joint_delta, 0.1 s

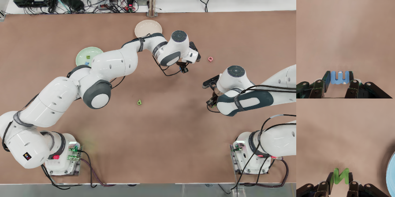R joints 16 -6 22 -170 8 158 3, 232 -351 53, -10 -5 -99, 47 -88 0, 28. L joints -47 69 -19 -48 16 128 10, 472 -179 62, 9 -24 -97, -94 -34 -1, 35. Camera -89 30 1057, 34 1 -94, -1 -100 -1

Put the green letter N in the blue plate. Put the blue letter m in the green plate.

R519463504485539480476472 L508479499464499498497465
